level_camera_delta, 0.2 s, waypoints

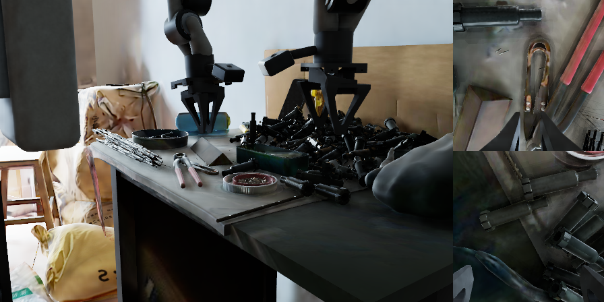R 158 95 671, 0 100 0, -18 0 98, 75. L -40 126 837, 9 98 -15, -80 -2 -60, 14. Camera 210, 0 20 98, 100 0 0

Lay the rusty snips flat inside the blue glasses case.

R500500500500500500501 L501500499500500500501
